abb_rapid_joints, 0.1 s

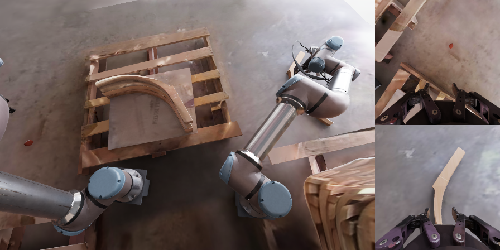R joints 55 -12 30 -117 -83 145, 848 -703 96, 17 1 -98, 3 -100 -1, 66. L joints 141 -71 86 -108 -91 -266, 292 881 425, 5 3 -100, 66 75 6, 67. Camera -15 -36 1079, 38 8 -92, 10 -99 -5
T_ROB_R: MoveAbsJ [54.9,-11.6,30.1,-116.9,-83.4,144.5], vmax, fine, tool0;
T_ROB_R: g_MoveTo 65.8;
T_ROB_L: MoveAbsJ [141.5,-70.8,85.9,-108.5,-90.7,-266.1], vmax, fine, tool0;
T_ROB_L: g_MoveTo 66.6;

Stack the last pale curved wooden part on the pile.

T_ROB_R: MoveAbsJ [54.8,-11.4,30.3,-117.1,-83.4,144.5], vmax, fine, tool0;
T_ROB_R: g_MoveTo 66.3;
T_ROB_L: g_MoveTo 66.3;
